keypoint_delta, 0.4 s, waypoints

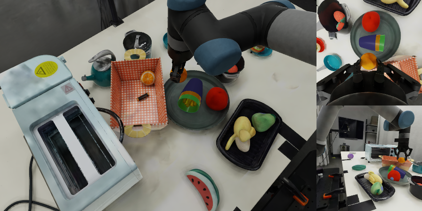R 66 538 401, 4 100 8, -30 9 -95, 44. Camera 677, 0 89 46, 100 0 0

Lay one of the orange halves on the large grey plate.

R499551501488504462512497538
